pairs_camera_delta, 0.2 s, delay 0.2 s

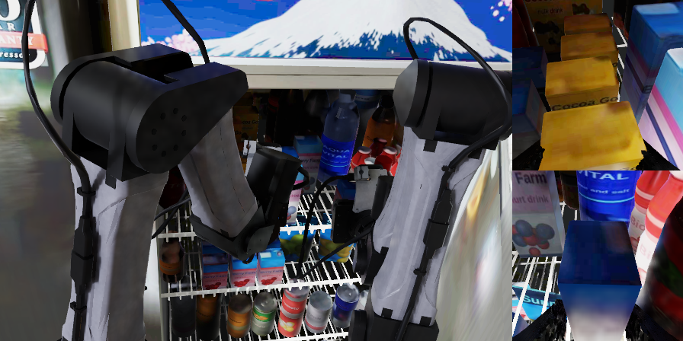R 164 67 816, -13 -25 96, 99 1 14, 38. L -4 36 783, -5 -20 98, 99 9 7, 44. Camera 529, 8 -83 -55

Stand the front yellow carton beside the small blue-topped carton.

R: position x=+11 y=-13 z=-58 rotation rx=-3.3 ry=-0.6 rz=-0.7 grip=-1 | L: position x=-1 y=+4 z=-44 rotation rx=+0.4 ry=-0.4 rz=-1.0 grip=-6
